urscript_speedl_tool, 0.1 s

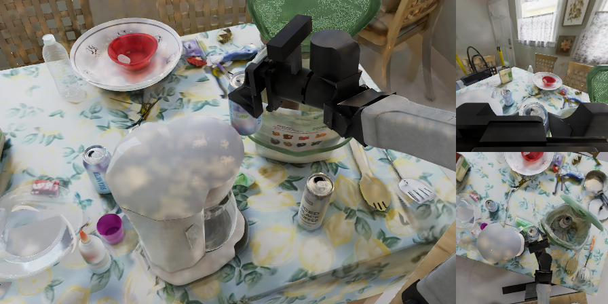R 29 535 570, -80 20 57, 58 -1 81, 60. Camera 866, 0 79 62, 100 0 0

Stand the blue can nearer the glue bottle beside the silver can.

speedl(in_tool([-0.014, -0.023, -0.087, -0.32, 0.01, 0.03]), a=5)
rq_move(73)
